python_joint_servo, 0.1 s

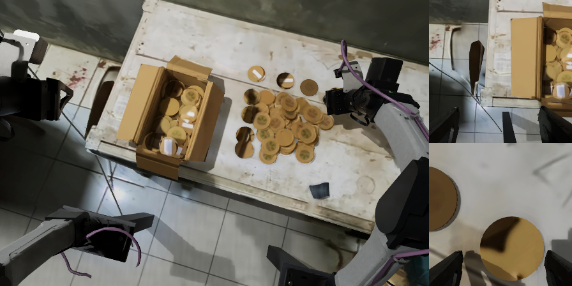R joints 1 132 95 -28 -8 -22, 526 -272 20, 41 15 -90, 41 -91 3, 65. L joints 12 73 90 -78 6 11, 273 353 311, 48 0 -88, 0 -100 0, 65. Camera 148 3 787, 20 6 -98, 24 -97 -1
right.servo_j([0.024, 2.303, 1.652, -0.492, -0.143, -0.377])
right.gripper.move(0.065)
left.servo_j([0.215, 1.282, 1.568, -1.367, 0.105, 0.195])
left.gripper.move(0.065)

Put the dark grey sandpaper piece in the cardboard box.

right.servo_j([0.028, 2.040, 1.515, -0.629, -0.129, -0.386])
right.gripper.move(0.064)
